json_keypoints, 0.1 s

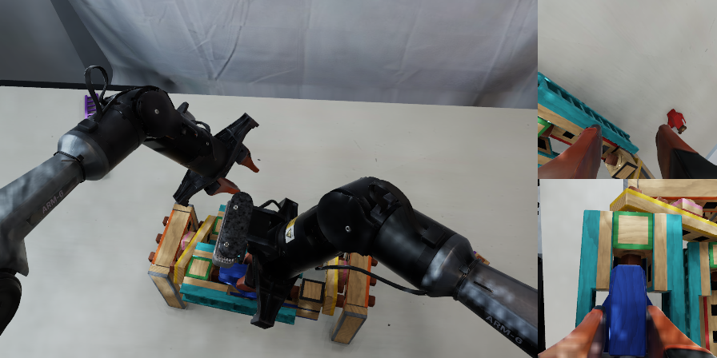R 199 28 219, 3 51 -86, 99 -15 -6, 22. L 368 53 199, 20 -49 -85, 58 -64 51, 35. Camera -7 -9 758, 55 3 -83, 5 -100 0
{"right": {"points": [196.0, -33.6, 321.8, 178.8, 30.8, 219.9, 219.9, 24.3, 217.4]}, "left": {"points": [344.1, 111.3, 300.4, 384.3, 35.1, 212.5, 352.5, 70.2, 184.7]}}

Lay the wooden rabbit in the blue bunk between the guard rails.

{"right": {"points": [196.3, -34.6, 307.0, 190.4, 28.2, 204.4, 210.1, 25.0, 203.3]}, "left": {"points": [344.1, 111.2, 300.2, 384.3, 35.0, 212.2, 352.5, 70.2, 184.4]}}
